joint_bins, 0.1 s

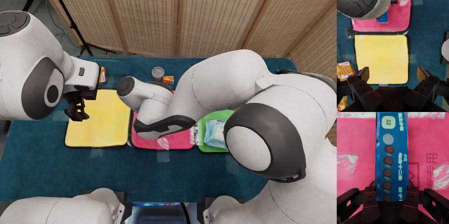R joints 3 30 38 -128 -45 133 117, 382 45 29, 2 -28 -96, -100 -6 0, 41. L joints 1 -41 0 -154 -1 112 45, 327 253 313, 0 -1 -100, -100 -2 0, 85. Camera 103 -10 880, 34 2 -94, 6 -100 0

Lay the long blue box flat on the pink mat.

128 128 128 128 128 128 128 215 128 128 128 128 128 128 128 255
